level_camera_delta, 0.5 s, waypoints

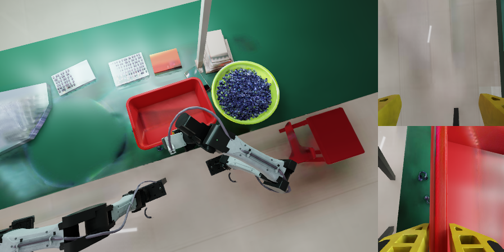R -54 728 103, -60 80 5, -33 -30 90, 16. L -622 747 -273, -42 88 -24, -27 14 95, 69. Camera 956, 0 98 21, 100 0 0

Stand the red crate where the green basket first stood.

R422512473505489502484 L492488495501498505499
